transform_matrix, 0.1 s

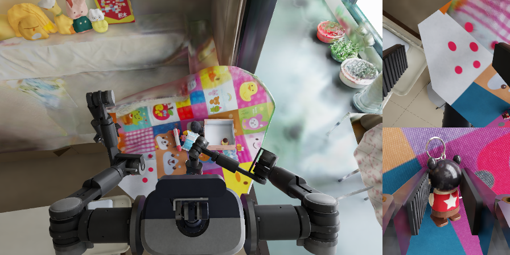R 348 -3 19, -1 0 -100, -24 -97 0, 28. L 457 430 312, -6 6 -100, 67 -73 -8, 74. Camera -98 -9 1417, 49 1 -87, -1 -100 -2
right matrix: 0.970 -0.242 -0.010 0.348 -0.242 -0.970 -0.001 -0.003 -0.010 0.003 -1.000 0.019; gripper: 0.028
left matrix: 0.736 0.674 -0.062 0.457 0.677 -0.734 0.056 0.430 -0.008 -0.083 -0.997 0.312; gripper: 0.074

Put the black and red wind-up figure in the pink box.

right matrix: 0.971 -0.238 -0.007 0.348 -0.238 -0.971 0.002 -0.003 -0.007 0.000 -1.000 0.025; gripper: 0.000
left matrix: 0.735 0.675 -0.061 0.457 0.678 -0.733 0.055 0.430 -0.008 -0.082 -0.997 0.312
